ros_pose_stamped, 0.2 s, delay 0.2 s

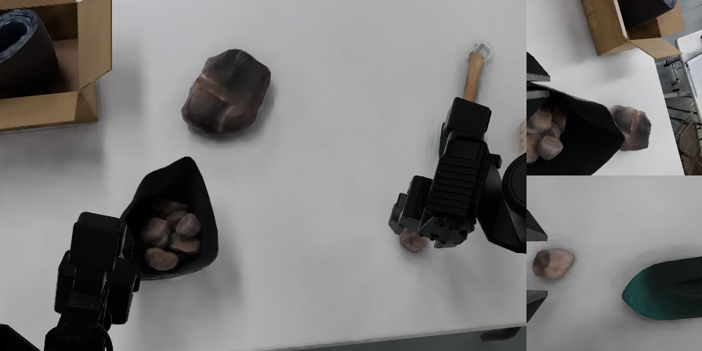R 457 -181 50, 0 0 -100, -37 -93 -1, 47. L 440 206 148, 74 -6 -67, -20 -97 -14, 9. Camera 217 37 1031, 31 -1 -95, -4 -100 0
right_pose: {position: {x: 0.4569, y: -0.1809, z: 0.0505}, orientation: {x: -0.982, y: 0.188, z: -0.002, w: 0.002}}
right_gripper: {position: 0.0472}
left_pose: {position: {x: 0.4399, y: 0.2064, z: 0.1477}, orientation: {x: -0.905, y: 0.121, z: -0.406, w: 0.024}}
left_gripper: {position: 0.0088}

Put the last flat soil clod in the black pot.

right_pose: {position: {x: 0.4616, y: -0.1821, z: 0.0294}, orientation: {x: -0.985, y: 0.175, z: 0.002, w: 0.001}}
right_gripper: {position: 0.0483}
left_pose: {position: {x: 0.4428, y: 0.2161, z: 0.1431}, orientation: {x: -0.910, y: 0.114, z: -0.399, w: 0.008}}
left_gripper: {position: 0.0000}
